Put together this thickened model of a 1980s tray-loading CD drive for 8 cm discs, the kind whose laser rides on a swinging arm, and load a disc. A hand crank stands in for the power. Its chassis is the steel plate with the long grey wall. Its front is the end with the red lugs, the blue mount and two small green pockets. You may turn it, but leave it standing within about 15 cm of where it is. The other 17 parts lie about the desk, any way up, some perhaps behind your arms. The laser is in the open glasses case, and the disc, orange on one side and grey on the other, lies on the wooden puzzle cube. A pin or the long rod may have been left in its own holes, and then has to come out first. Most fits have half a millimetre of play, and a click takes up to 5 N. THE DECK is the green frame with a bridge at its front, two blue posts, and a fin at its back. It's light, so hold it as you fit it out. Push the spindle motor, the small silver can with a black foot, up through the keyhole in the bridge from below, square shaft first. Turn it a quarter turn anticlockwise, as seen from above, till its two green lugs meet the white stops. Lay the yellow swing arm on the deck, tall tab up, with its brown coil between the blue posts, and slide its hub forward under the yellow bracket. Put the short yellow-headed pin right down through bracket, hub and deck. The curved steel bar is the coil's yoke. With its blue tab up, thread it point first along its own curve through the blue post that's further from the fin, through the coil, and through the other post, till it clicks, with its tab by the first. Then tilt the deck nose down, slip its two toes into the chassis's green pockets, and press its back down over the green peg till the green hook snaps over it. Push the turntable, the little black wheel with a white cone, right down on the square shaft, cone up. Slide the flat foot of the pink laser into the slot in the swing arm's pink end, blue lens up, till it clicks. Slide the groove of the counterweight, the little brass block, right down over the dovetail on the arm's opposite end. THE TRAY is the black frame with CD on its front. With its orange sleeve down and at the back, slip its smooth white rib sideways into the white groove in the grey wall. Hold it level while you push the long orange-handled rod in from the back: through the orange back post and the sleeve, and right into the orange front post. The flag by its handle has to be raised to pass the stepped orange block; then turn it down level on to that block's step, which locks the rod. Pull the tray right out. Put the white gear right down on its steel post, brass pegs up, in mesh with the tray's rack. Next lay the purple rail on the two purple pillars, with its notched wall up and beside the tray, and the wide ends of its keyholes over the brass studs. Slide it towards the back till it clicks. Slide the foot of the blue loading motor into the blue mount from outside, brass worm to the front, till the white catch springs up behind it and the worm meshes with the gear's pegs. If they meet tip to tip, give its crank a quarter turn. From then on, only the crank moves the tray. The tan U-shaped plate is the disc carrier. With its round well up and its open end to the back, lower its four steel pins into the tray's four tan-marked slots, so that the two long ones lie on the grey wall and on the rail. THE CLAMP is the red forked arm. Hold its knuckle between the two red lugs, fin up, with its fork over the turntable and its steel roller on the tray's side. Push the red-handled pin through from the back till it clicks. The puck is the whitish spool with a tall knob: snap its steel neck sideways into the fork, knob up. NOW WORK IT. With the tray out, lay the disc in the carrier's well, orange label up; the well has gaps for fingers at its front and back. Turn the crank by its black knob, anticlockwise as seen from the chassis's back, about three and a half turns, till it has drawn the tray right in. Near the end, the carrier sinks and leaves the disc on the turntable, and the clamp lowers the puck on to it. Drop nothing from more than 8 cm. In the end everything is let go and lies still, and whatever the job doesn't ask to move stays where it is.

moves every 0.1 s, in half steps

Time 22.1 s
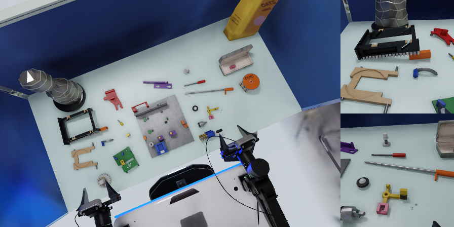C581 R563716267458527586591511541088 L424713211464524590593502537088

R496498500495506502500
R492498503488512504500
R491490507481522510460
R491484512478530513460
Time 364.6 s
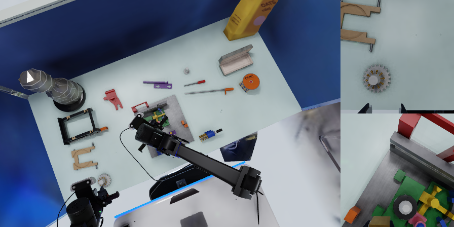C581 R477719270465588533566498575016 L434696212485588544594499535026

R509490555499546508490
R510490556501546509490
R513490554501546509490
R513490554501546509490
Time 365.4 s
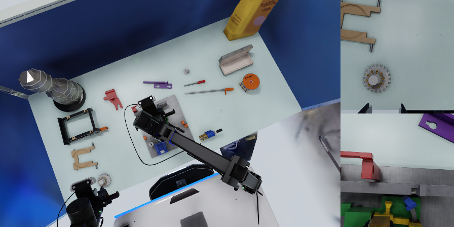C581 R482722286482587545592498539016 L434696212485588544594499535026

R498498521503518508490
R495492517503514508490
R495490513503508508490
R495494509503506508490
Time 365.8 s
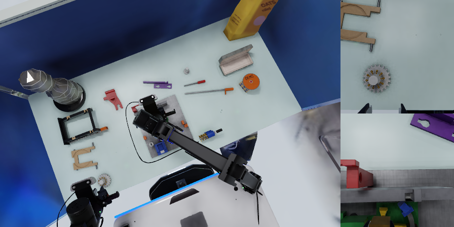C581 R483725288485587547595498532016 L434696212485588544594499535026

R493498508503504508490
R493500508503504508490
R493500508503504508490
R493494508502504507490
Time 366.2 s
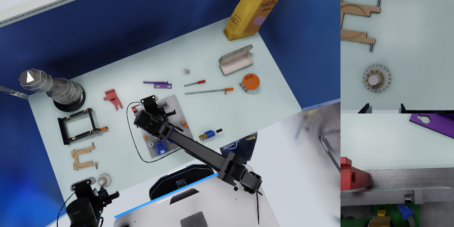C581 R483728288486587547595499531016 L434696212485588544594499535026

R491486507502502507490
R491482507503502508490
R492482505503502508490
R492482505503502508490
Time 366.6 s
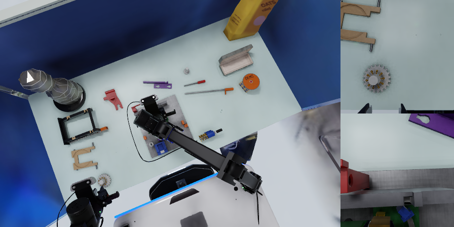C581 R483728289486587547595499530016 L434696212485588544594499535026

R492482505504502506490
R492484503
R495486502
R497490501
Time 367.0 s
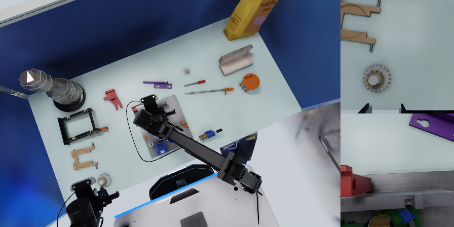C581 R482727289485586548596500530016 L434696212485588544594499535026

R499492502
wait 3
R500506500497500501490
R500512500496500500490
R499518497
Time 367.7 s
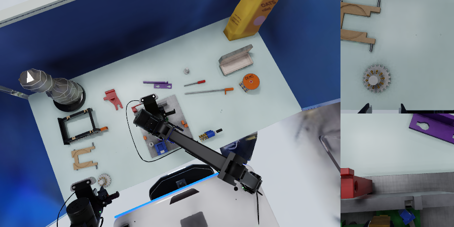C581 R482726290484586549596501529016 L434696212485588544594499535026

R498524495494498500490
R498528495492498499490
R498526495492498499490
R500520496494498498490
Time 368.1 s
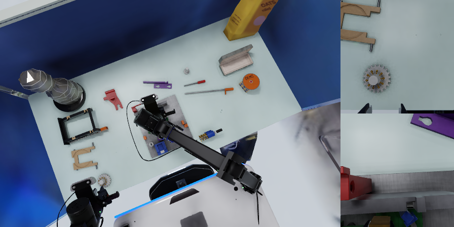C581 R482728289484587547596501529016 L434696212485588544594499535026

R500514496
R500512496
R500512496
R500512496
R500512496
R499510497
R499508497
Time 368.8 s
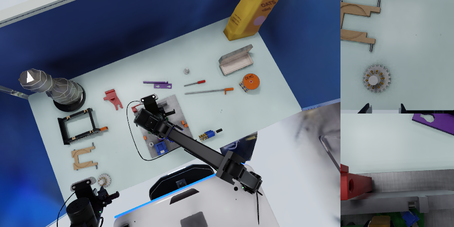C581 R482730289484588546595501530016 L434696212485588544594499535026

hold
hold
R500506500
R500512500
R500516500
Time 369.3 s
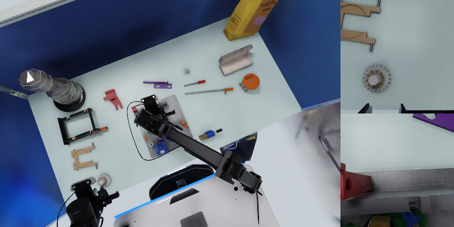C581 R482731289485588545595501530016 L434696212485588544594499535026

R499516502
R497510501
R500506500
hold
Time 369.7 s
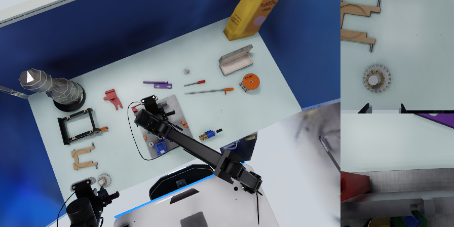C581 R482733289485588545595501530016 L434696212485588544594499535026

hold
hold
R500504500
R500510500
R500508500
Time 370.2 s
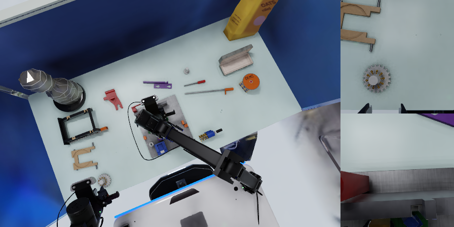C581 R482734289484588545595501530016 L434696212485588544594499535026

R500508500498500499490
R501510498
R501508498
R501504496
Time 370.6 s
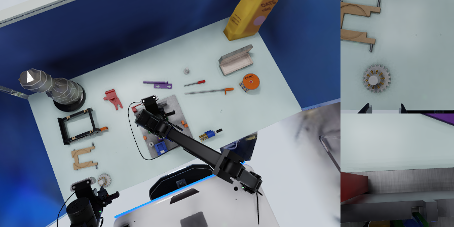C581 R482734289485588545595501530016 L434696212485588544594499535026

R501504496
R501504498
R501504498
R501504496
R501504496
R501504498
R501504498
R501504498
R501504498
R501504498
R501504498
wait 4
R500498500
R500496500
R500496500
hold
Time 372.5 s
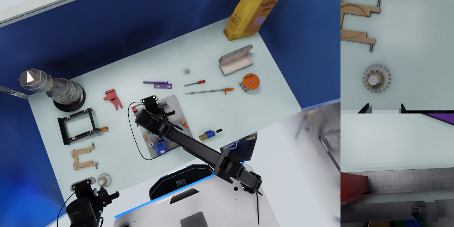C581 R482734289484588545595502530016 L434696212485588544594499535026

hold
hold
hold
hold
hold
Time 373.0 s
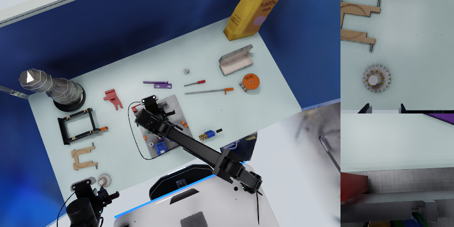C581 R482734289485588545595502530016 L434696212485588544594499535026

R500498500502502501514
R500498500502502501506
hold
R496492505
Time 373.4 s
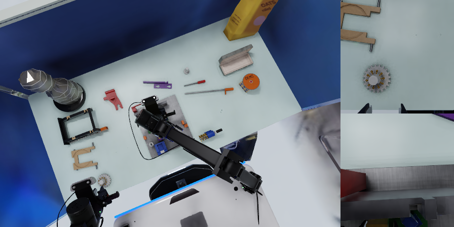C581 R483735289486589544595501530022 L434696212485588544594499535026

R496492505
R496494505
R499494504
R500488500
R501482496502500501500
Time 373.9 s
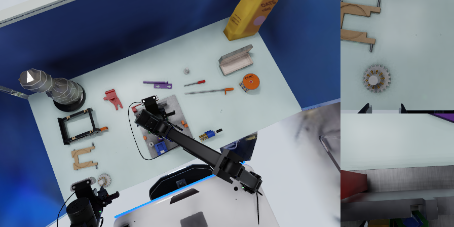C581 R482735289485588545596501529022 L434696212485588544594499535026

R506464485
R509450476500498500500
R510446474
R512450475
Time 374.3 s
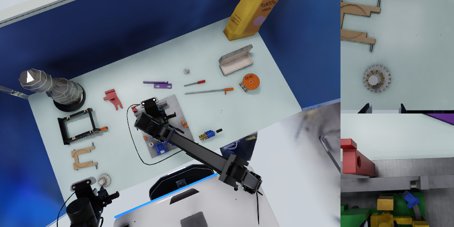C581 R483727284484588544595502531022 L434696212485588544594499535026

R511468487
R506484496
R504494501
R504496501
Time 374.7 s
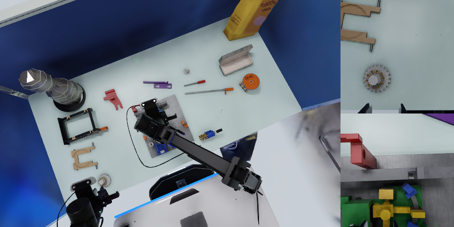C581 R484724283484588544595501531022 L434696212485588544594499535026

R504496501
R504496501
R502496501
hold
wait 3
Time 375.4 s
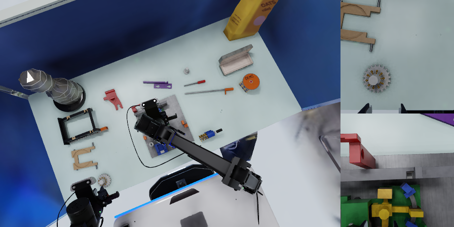C581 R484724283485588544595501530022 L434696212485588544594499535026

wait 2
R520502508501492498500
R542504514503484497500
R560504521503476497500
R561506524503468497500
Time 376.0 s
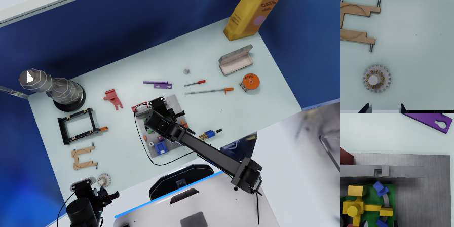C581 R494724286483588545592498538022 L434696212485588544594499535026

R552506520503468497500
R552506520506468496500
R557506518506466496500
R552506516503468497500
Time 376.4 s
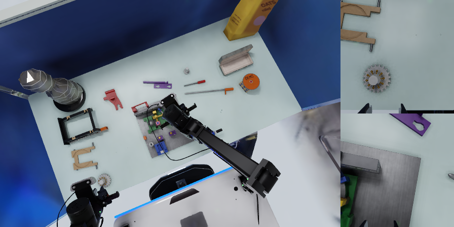C581 R506725290478587544585494553022 L434696212485588544594499535026

R552506520503468497500
R557508520503466497500
R554508517503466497500
R553506518506466496500
